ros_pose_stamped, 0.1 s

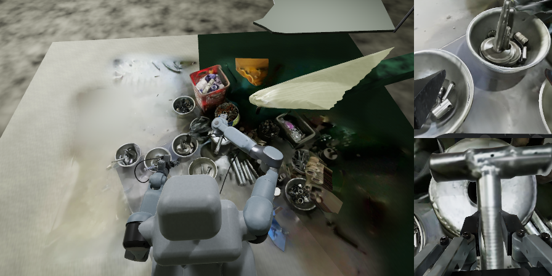R 654 -171 269, 32 -12 -94, -37 -93 0, 21. L 533 200 207, 79 -15 -60, -18 -98 1, 101. Camera -80 -45 1510, 50 -1 -87, -6 -100 -2
right_pose: {position: {x: 0.6542, y: -0.1713, z: 0.2685}, orientation: {x: 0.967, y: -0.185, z: 0.170, w: 0.030}}
right_gripper: {position: 0.0211}
left_pose: {position: {x: 0.5330, y: 0.2003, z: 0.2066}, orientation: {x: 0.892, y: -0.078, z: 0.444, w: 0.043}}
left_gripper: {position: 0.1014}

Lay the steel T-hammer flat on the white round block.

right_pose: {position: {x: 0.6722, y: -0.1764, z: 0.2579}, orientation: {x: 0.966, y: -0.189, z: 0.172, w: 0.033}}
right_gripper: {position: 0.0000}
